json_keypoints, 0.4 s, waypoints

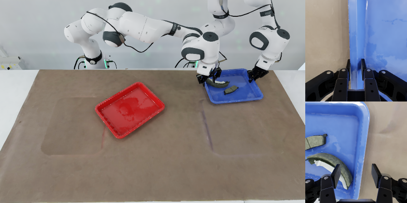R 316 339 71, -2 25 -97, 20 -95 -25, 61. L 253 650 25, 0 0 -100, 10 -99 0, 21. Camera 1044 -39 897, -58 4 -81, 3 100 2
{"right": {"points": [318.3, 308.2, 187.0, 308.2, 376.9, 81.2, 324.4, 300.5, 60.8]}, "left": {"points": [253.2, 650.6, 145.2, 255.3, 629.9, 25.2, 251.0, 671.1, 25.2]}}

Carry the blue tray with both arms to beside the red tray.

{"right": {"points": [320.8, 302.5, 144.3, 313.0, 371.6, 38.4, 322.3, 293.8, 17.9]}, "left": {"points": [253.4, 651.5, 145.2, 254.3, 640.4, 25.3, 252.0, 660.6, 25.1]}}
